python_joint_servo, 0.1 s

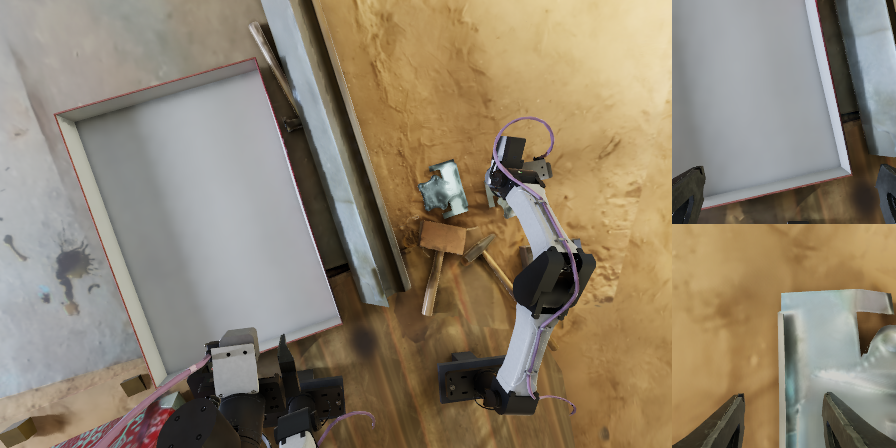R joints -9 166 125 -35 44 68, 521 -431 8, 6 -71 -71, -99 -12 4, 40. L joints 14 74 89 -80 7 10, 269 276 412, 44 -2 -90, 2 -100 3, 90. Camera 475 166 904, -6 -7 -100, -9 -99 8
right.servo_j([-0.160, 2.905, 2.178, -0.609, 0.760, 1.182])
right.gripper.move(0.040)
left.servo_j([0.238, 1.297, 1.561, -1.394, 0.121, 0.180])
left.gripper.move(0.090)

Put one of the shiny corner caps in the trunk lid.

right.servo_j([-0.164, 2.926, 2.165, -0.565, 0.745, 1.169])
